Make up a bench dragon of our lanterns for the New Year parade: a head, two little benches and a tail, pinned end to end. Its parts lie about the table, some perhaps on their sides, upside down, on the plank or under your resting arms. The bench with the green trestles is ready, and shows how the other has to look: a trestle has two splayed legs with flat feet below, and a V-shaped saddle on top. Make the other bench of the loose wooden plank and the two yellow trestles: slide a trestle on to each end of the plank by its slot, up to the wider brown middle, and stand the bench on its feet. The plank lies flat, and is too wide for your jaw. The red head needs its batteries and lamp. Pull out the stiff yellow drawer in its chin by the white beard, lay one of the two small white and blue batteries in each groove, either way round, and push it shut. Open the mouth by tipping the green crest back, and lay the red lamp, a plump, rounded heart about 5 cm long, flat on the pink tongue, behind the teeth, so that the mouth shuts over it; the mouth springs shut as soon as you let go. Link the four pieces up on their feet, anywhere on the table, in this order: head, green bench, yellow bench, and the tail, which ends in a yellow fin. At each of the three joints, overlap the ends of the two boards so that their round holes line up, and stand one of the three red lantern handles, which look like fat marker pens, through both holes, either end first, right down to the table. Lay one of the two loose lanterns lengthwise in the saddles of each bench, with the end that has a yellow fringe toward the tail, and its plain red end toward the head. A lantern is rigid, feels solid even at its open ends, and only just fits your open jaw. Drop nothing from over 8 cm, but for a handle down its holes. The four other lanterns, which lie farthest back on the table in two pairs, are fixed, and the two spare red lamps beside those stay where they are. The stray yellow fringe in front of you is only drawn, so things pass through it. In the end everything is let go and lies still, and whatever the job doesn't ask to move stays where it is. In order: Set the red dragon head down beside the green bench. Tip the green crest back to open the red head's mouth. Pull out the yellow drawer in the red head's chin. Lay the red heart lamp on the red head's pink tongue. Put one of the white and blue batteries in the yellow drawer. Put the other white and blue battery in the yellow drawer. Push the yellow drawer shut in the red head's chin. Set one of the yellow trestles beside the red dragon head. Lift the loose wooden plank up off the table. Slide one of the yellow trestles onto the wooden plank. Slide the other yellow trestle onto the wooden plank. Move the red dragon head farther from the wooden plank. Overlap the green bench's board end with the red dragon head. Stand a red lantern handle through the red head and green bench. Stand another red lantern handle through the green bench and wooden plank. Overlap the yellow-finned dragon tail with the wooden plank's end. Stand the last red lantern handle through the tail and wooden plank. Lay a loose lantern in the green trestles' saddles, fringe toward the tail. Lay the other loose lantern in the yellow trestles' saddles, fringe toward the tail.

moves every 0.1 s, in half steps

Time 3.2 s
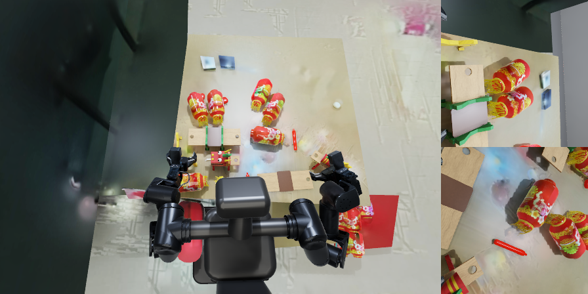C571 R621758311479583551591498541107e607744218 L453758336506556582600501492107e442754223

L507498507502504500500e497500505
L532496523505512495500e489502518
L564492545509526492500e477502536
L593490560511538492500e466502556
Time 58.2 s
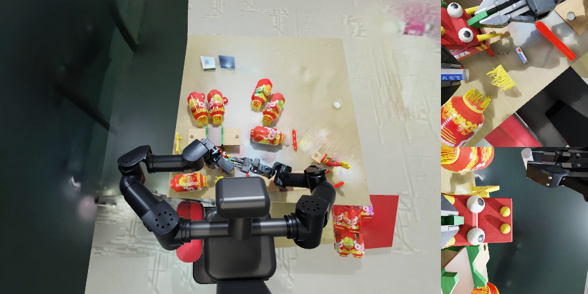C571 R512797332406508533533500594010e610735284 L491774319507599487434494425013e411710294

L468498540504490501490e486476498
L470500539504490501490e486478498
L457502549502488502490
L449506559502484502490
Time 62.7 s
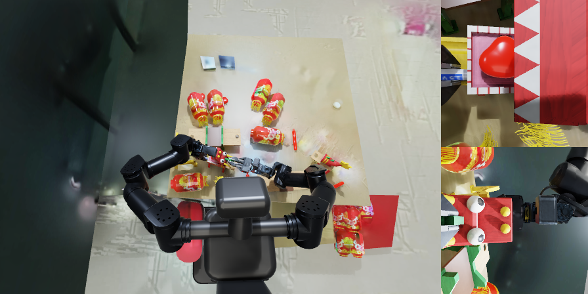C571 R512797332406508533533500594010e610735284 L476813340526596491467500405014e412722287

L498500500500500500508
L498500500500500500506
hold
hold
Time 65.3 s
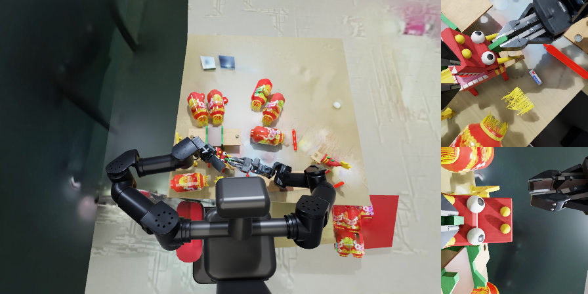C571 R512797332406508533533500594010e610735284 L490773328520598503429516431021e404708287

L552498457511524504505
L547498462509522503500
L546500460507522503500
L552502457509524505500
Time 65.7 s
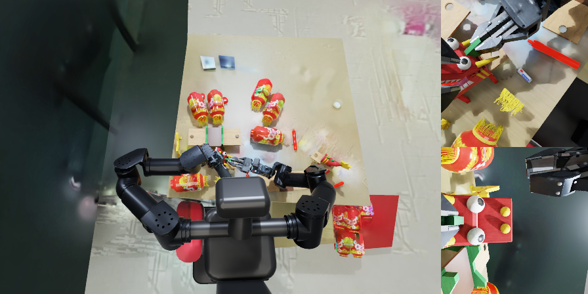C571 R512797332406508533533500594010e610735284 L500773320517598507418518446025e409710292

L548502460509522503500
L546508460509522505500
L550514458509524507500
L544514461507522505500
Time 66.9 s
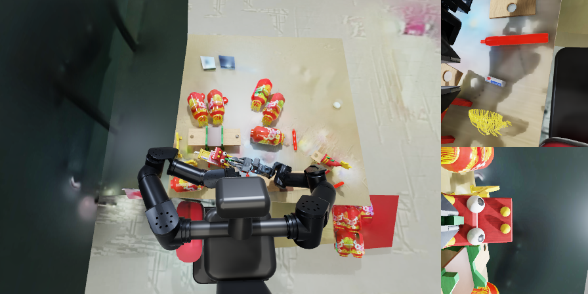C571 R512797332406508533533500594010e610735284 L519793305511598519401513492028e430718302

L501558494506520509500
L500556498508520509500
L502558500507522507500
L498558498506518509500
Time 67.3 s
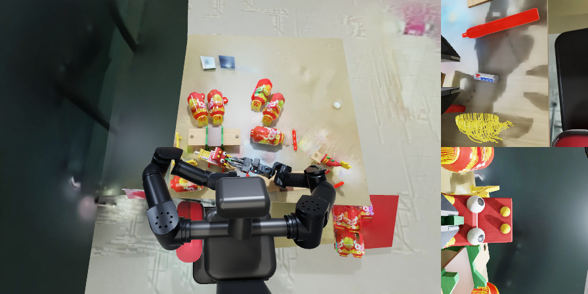C571 R512797332406508533533500594010e610735284 L519805305509597523401507508030e435720303

L498546500505514507500
L500536498505514505500
L498530498505510505500
L500524498503508504500
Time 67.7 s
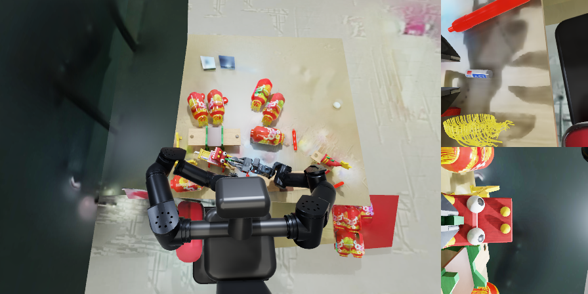C571 R512797332406508533533500594010e610735284 L518812305507597525401503516030e438721304

L502520498500508502500
L502516500502506502500
L500514500503504504500e503514491
L502514498500504502500e503514491
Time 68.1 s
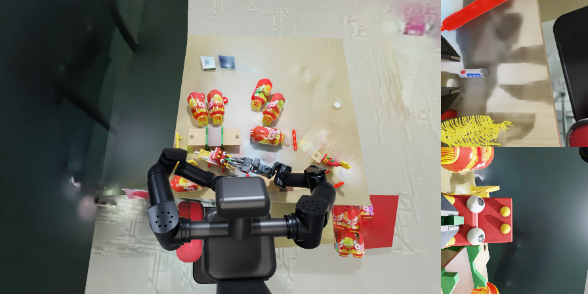C571 R512797332406508533533500594010e610735284 L519815304506596526402501520030e439723303

L502514498500504502500
L500512502
L502508498
hold
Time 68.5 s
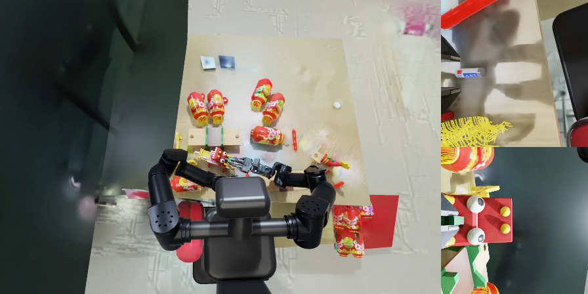C571 R512797332406508533533500594010e610735284 L518816305506596526402500521030e440724303

hold
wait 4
L505524507500498500500
L508546513500494500500
L504552512
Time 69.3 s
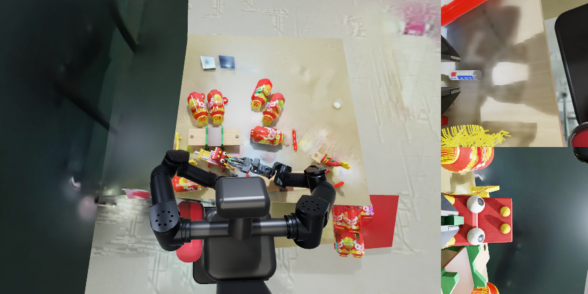C571 R512797332406508533533500594010e610735284 L520822306506596527402500519030e443726302

L502548510
L499534508
L499522504e499520484
L500510500e496516486
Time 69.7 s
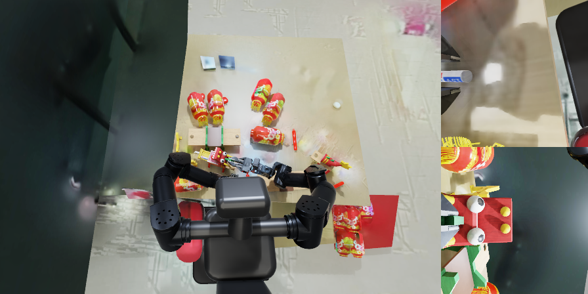C571 R512797332406508533533500594010e610735284 L520828308505596527402500520030e445729300

L498504498
L498500500500498500470
L498500502500498500470
L498500502500500500482
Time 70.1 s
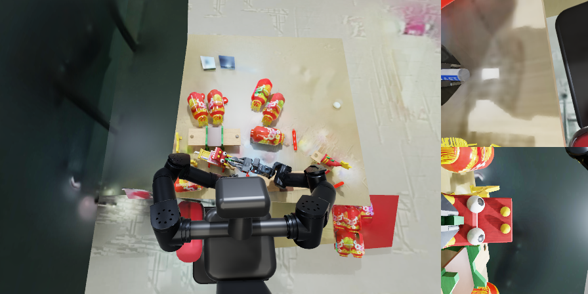C571 R512797332406508533533500594010e610735284 L520829307505596526402500519013e444730299

L498500502500500500488
L498500502500500500487
L498500502500500500488
L500462502500504502490
L500426500500510502490
L507396503498524502490
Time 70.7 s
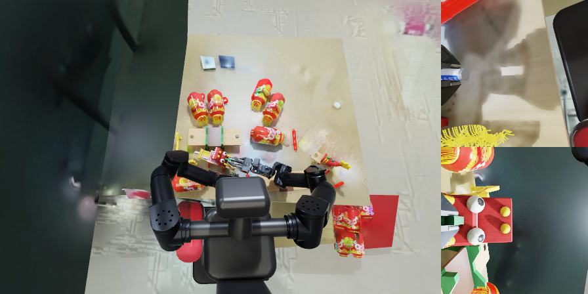C571 R512797332406508533533500594010e610735284 L519820307505597525403498525013e442725302

L503386504497534507490
L506378511499536506490
L506378511499536506490
L506378511499538506490
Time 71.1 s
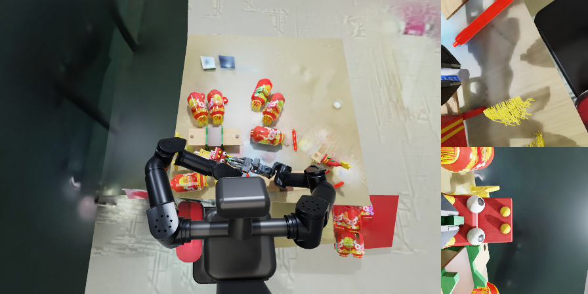C571 R512797332406508533533500594010e610735284 L519797306505598519413494549013e440709310

L504378512499538504490e494420525
L497380519501538504490e489418518
L490382524499536504490
L470398541499536504490
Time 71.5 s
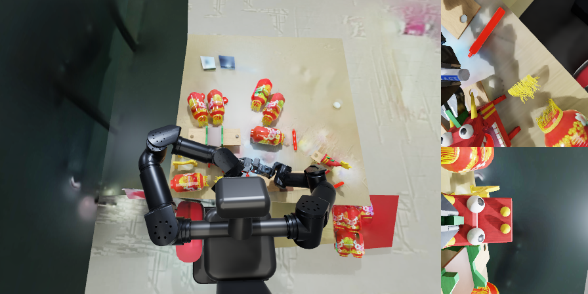C571 R512797332406508533533500594010e610735284 L518776307505599515428493569013e438694314

L453412560501538504490
L446446565503530504490
L449470563502522502490
L448484553499520504490
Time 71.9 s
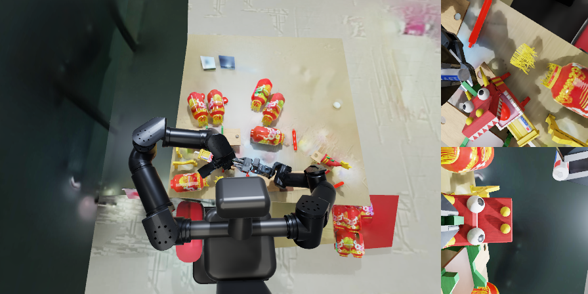C571 R512797332406508533533500594010e610735284 L507765318506599512447493585013e433681313

L468488538500512502490
L469494537500514502490
L456498543498522502490
L449498551498520502490
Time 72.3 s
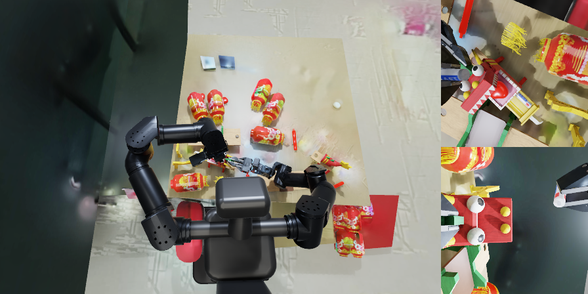C571 R512797332406508533533500594010e610735284 L497763329505599511461492592013e429680311

L468498529498512500490
L470500529498514500490
L458504539496520501490e478494489
L452504544496522501490e473476486
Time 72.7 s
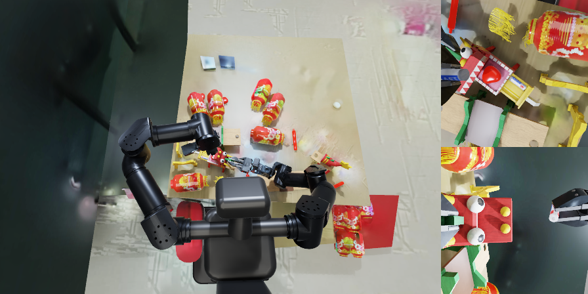C571 R512797332406508533533500594010e610735284 L489764337507599508473494596013e425681309

L466500530500516502490
L467512523498516502490
L461528535498522500490
L449534536496524503490e484470486
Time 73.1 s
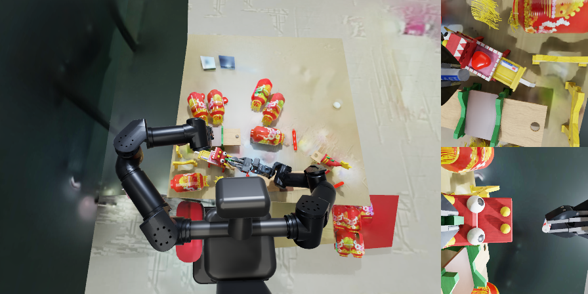C571 R512797332406508533533500594010e610735284 L482767344508600506488495599013e421678307

L466522518497514505490e495474495
L472532517501512504490
L482554517498522500490
L472570513494524503490
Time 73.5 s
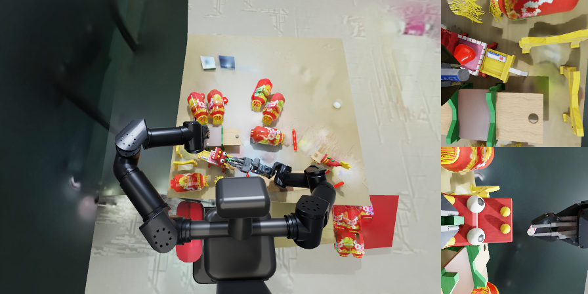C571 R512797332406508533533500594010e610735284 L478773349508600505499496600013e420676306

L481548505496514503490
L492550499496514503490
L498562500498522500490
L495574493496522501490
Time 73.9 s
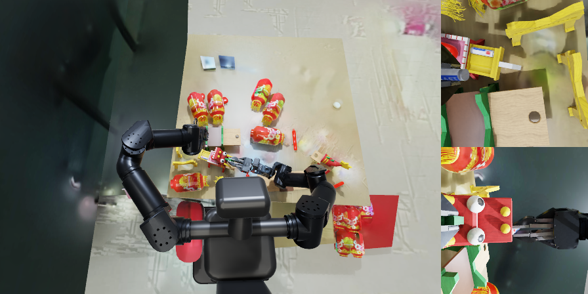C571 R512797332406508533533500594010e610735284 L475786350507600502515497599013e421681307

L495554493496514503490
L497544494496512503490
L502540498498512500490
L499540494498510500490
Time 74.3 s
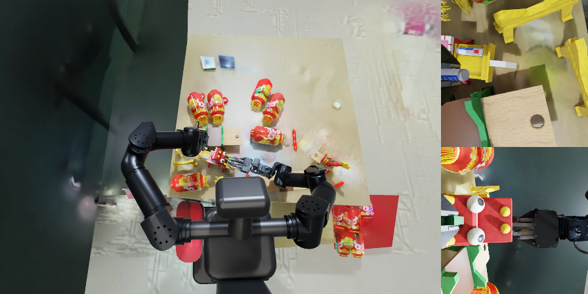C571 R512797332406508533533500594010e610735284 L475795350507600500524498597013e424685309

L499532494498510500490
L499526496498508500490e513506508
L500522498498506500490e513504506
L500516500498506500490
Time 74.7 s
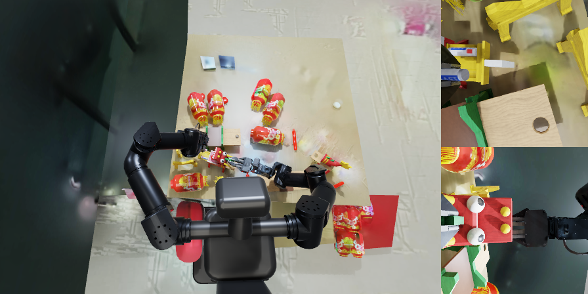C571 R512797332406508533533500594010e610735284 L475800350507600499529499596013e425687309

L500514500
L501516496498504500490
L501516496500506500490
L501514496
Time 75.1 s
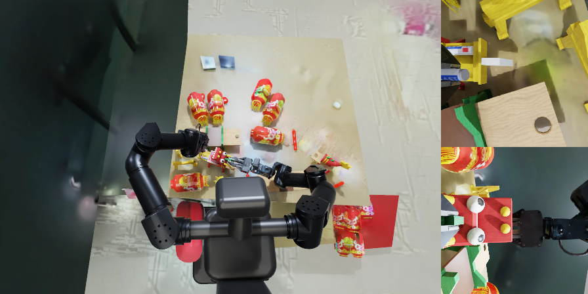C571 R512797332406508533533500594010e610735284 L475802350507600498532499595013e426688310

L500508498
L502504498
hold
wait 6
L508518497
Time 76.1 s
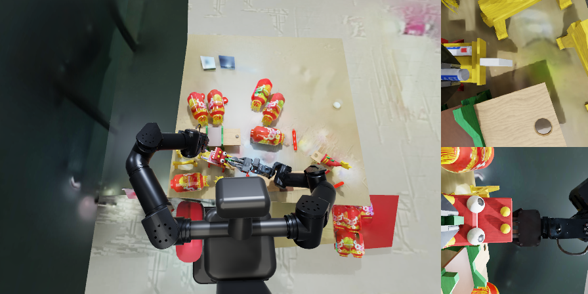C571 R512797332406508533533500594010e610735284 L475803350507600498532499595013e426689310

L514534496
L515540494
L515536494
L515522496498500498490
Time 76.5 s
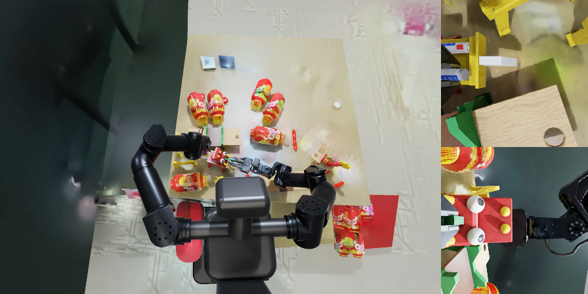C571 R512797332406508533533500594010e610735284 L478811348507600498532500595013e430694311

L514510496497500496490
L506504501497500492490
L502504500496500488490
L500502500496500486490
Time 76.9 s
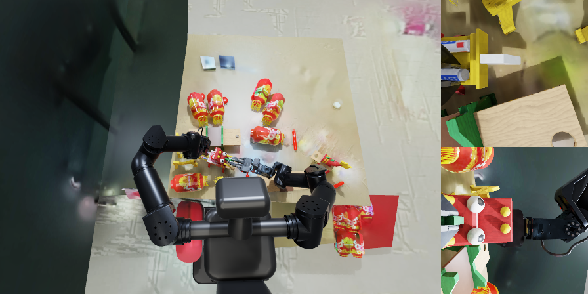C571 R512797332406508533533500594010e610735284 L479812348513599496533500594013e429696310

L500502500496500486490
L500502500496498486490
L500502500496498486490
L500502500494500487490
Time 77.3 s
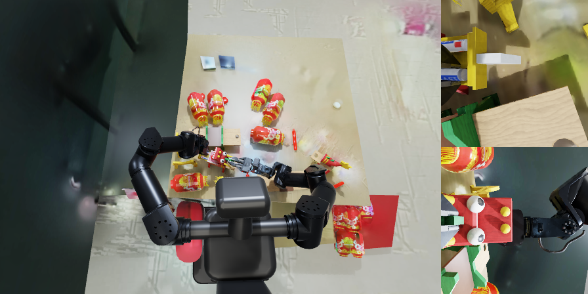C571 R512797332406508533533500594010e610735284 L479813348522597493533500594013e426698308

L500502500494500489490
L500500502497498492490
hold
L500498502500500500514
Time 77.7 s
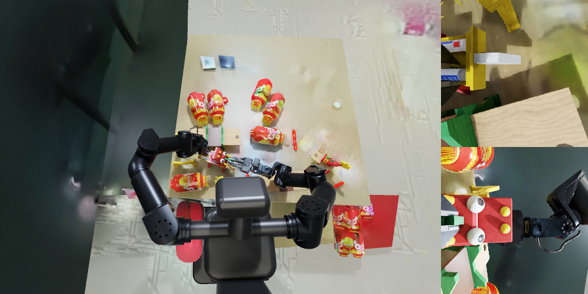C571 R512797332406508533533500594010e610735284 L479813348526596491533500594014e425699307

L500498500500500500508
L500498500500500500506
hold
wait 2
L492478503
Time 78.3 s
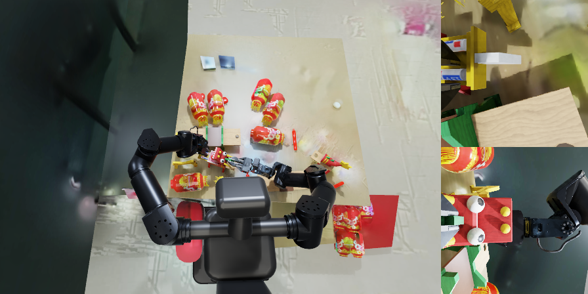C571 R512797332406508533533500594010e610735284 L479812348526596491533500594021e424698307

L486458504
L485444508
L489440506
L493430505
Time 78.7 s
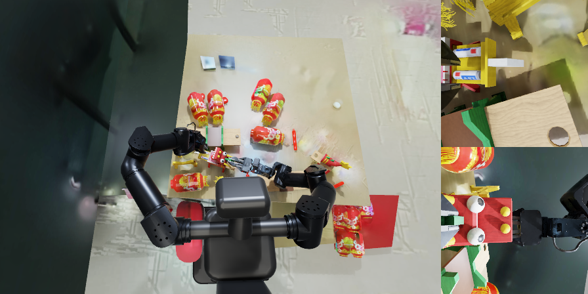C571 R512797332406508533533500594010e610735284 L476801348526596490533501594021e420691306

L497422505
L501450504
L501484504e500480502
Le505490503
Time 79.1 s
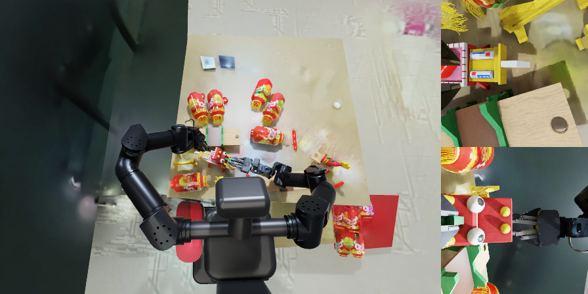C571 R512797332406508533533500594010e610735284 L476793349526596491533500595021e417685305

hold
hold
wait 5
L490504504500500498500e495504497
L467520511499498494500e486516490
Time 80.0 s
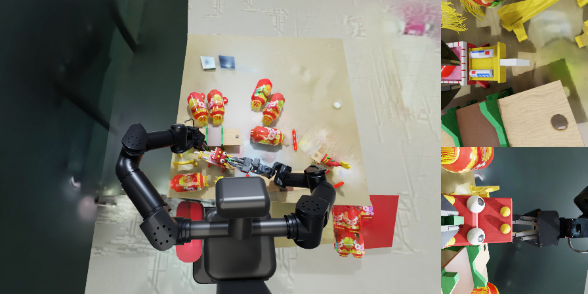C571 R512797332406508533533500594010e610735284 L475793350528596491533499594021e417686305

L432538515497498492500e477530483
L406550509495498493500e474538478
L405548501497498494500e474534478
L428534493e481524483
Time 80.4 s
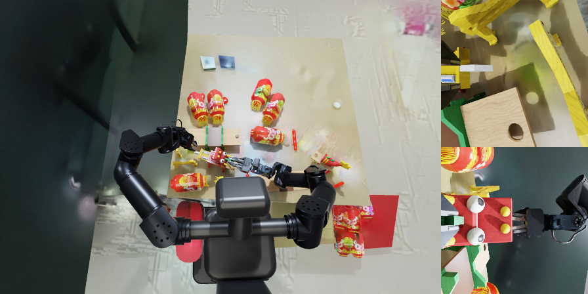C571 R512797332406508533533500594010e610735284 L460801352533594490533499594021e413692301

L467516493e491510491
L493504497
hold
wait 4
L510526496
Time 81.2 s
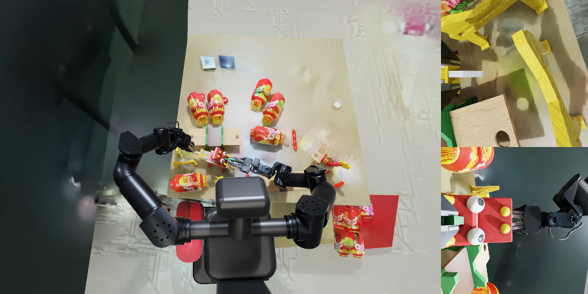C571 R512797332406508533533500594010e610735284 L457803351533594490533499595021e413693301

L521552493
L524558486
L518552489
L525534490
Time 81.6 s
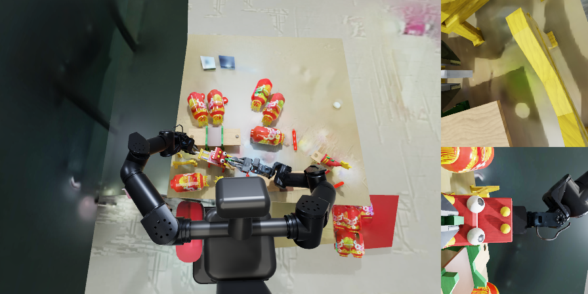C571 R512797332406508533533500594010e610735284 L461813350532594489533499595021e417699303

L536520486
L546506485
L550502482
L553498479
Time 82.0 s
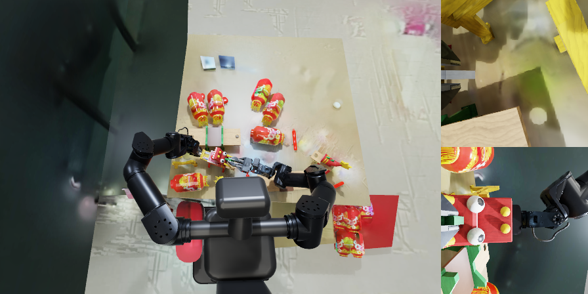C571 R512797332406508533533500594010e610735284 L469815347532594490532500595021e420700304

L554496481
L552496482
L552496482
L544496485
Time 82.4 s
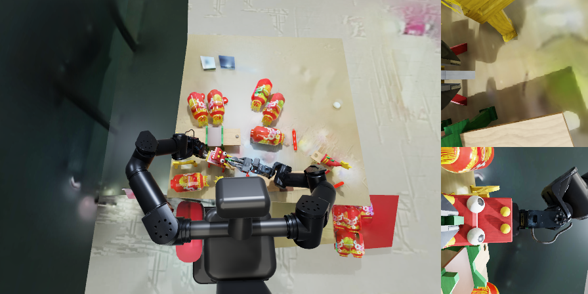C571 R512797332406508533533500594010e610735284 L476815344532594490532500595021e422700305

L535496488
L517498495
L510496496
L498476502
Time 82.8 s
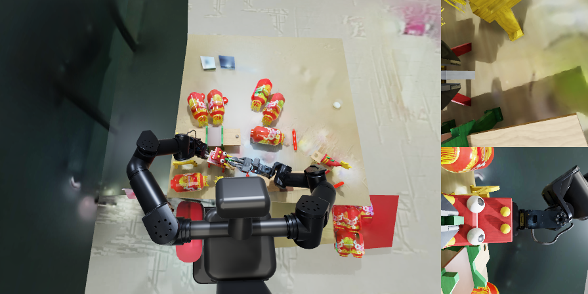C571 R512797332406508533533500594010e610735284 L479815343531594490532500595021e423700306

L487454506
L480434511
L474428512
L483408509
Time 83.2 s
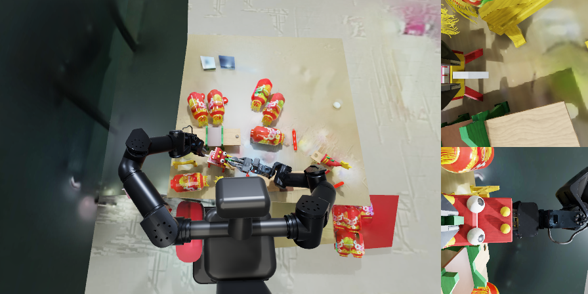C571 R512797332406508533533500594010e610735284 L475802344532594488533500594021e417691304

L491392506
L499430508
L499476508
hold
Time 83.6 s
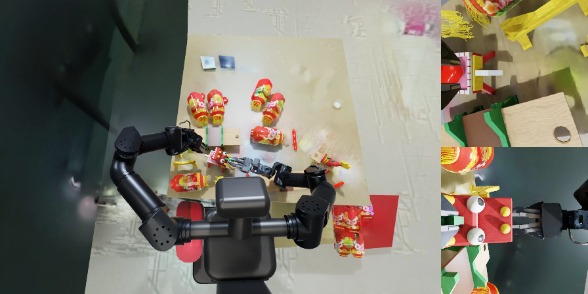C571 R512797332406508533533500594010e610735284 L474791345533594489533499594021e413684302

hold
R498496500496500488490
R496492501492500475490
R496488503491498471490
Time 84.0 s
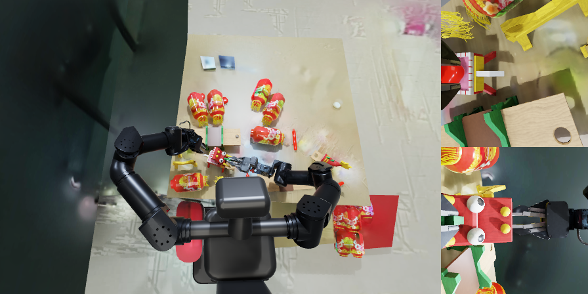C571 R511796332408520533534500594010e614729286 L474791345533594489533499594021e413684302

R498488502491498471490
R498488502491498471490
R498488502491498471490
R498490502491500471490
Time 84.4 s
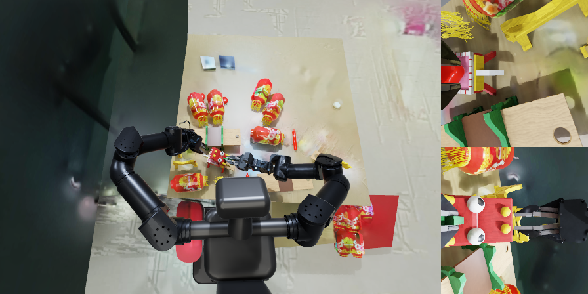C571 R510794332414541530533500594010e619719292 L474791345533594489533499594021e413684302

R496490503491500471490
R496490503491498471490
R497490505492498473490
R495492505492498473490
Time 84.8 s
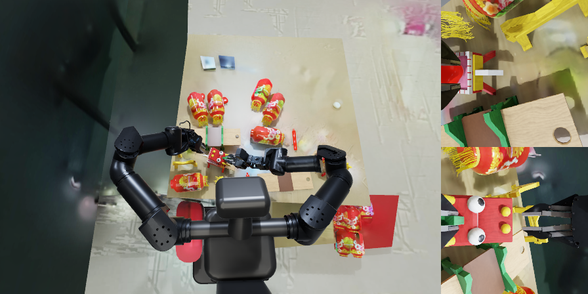C571 R509792332424559527533500594010e618711297 L474791345533594489533499594021e413684302

R493492505491500471490
R493494505491500471490
R493494505491498471490
R491494506491498471490
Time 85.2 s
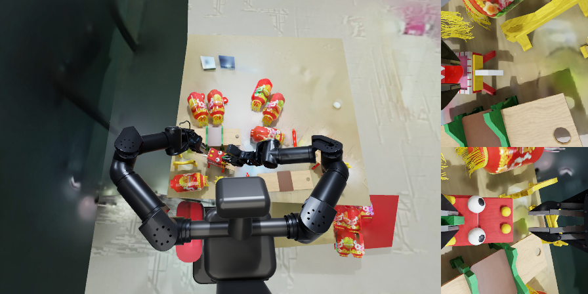C571 R507791333438575522533500594010e611705305 L474791345533594489533499594021e413684302

R491494506491500471490
R491496506491500471490
R491498506491498471490
R491498506491498471490
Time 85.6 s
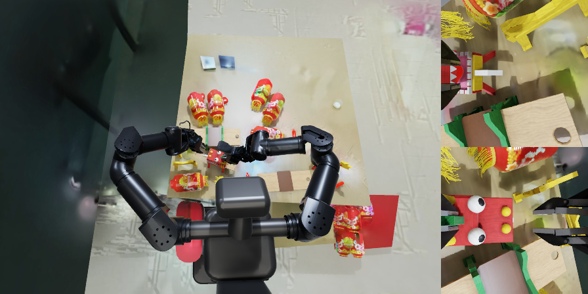C571 R505791334452586517533500594010e601701312 L474791345533594489533499594021e413684302

R491498506491498471490
R491498506491498471490
R491500506491500471490
R493500505495500483514
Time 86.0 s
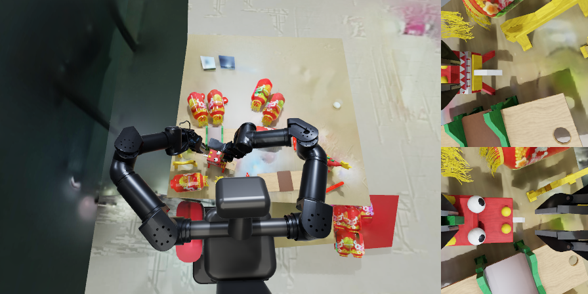C571 R503790334472595510533500594011e586697318 L474791345533594489533499594021e413684302

R497500505499500494513
R502500502500500500510
hold
hold
